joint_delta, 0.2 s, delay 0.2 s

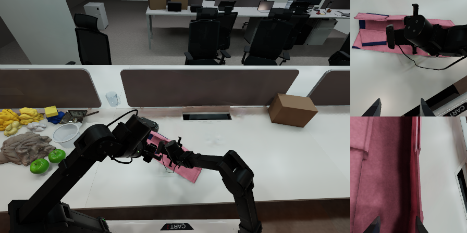R joints 45 118 75 1 29 -41, 429 8 54, 77 11 -63, 63 -34 70, 33. L joints -52 80 112 -87 -15 -18, 226 111 353, 49 -27 -83, -47 -88 0, 37. Camera -98 27 856, 70 -3 -71, -2 -100 3

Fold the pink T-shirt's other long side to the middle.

R500496507513495505501 L500500500500500500501
